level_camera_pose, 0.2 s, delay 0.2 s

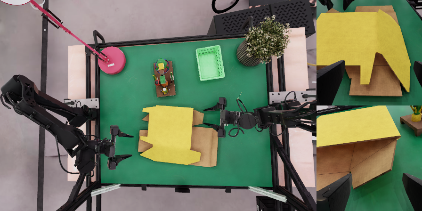R 125 809 -22, -93 38 2, 8 15 99, 57. L -213 715 -147, 87 50 -5, -8 3 -100, 77. Camera 854, -12 99 4, 99 12 0
R531702244407538502508515599057 L447679213587550495492503400077

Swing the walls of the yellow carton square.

R519705245406535502508516598056 L447679213587550495492503400079
